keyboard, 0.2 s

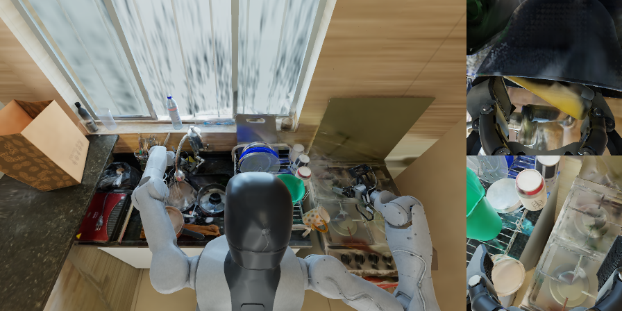R 488 805 477, -33 56 76, 92 1 40, 121. L -274 1044 758, 45 82 37, -76 13 64, 81. Camera 1246, 0 78 62, 100 0 0

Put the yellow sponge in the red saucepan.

L> r1 x6
